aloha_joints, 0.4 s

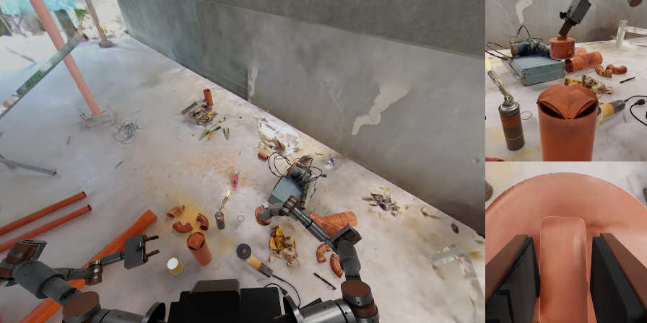R joints -50 59 56 -99 39 83 21, 564 -216 363, 48 25 -84, 47 -88 0, 21. L joints -144 -14 30 99 140 -60 -8, 351 391 437, 31 -95 -3, -95 -31 0, 72. Camera -47 -55 1486, 69 -2 -73, -4 -100 0
[-2.521, -0.245, 0.531, 1.733, 2.450, -1.054, -0.145, 1.00, -0.867, 1.022, 0.970, -1.734, 0.674, 1.445, 0.366, 0.30]

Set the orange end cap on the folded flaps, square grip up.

[-2.516, -0.240, 0.531, 1.733, 2.453, -1.053, -0.150, 0.99, -0.733, 1.306, 0.901, -1.747, 0.511, 1.672, 0.510, 0.00]
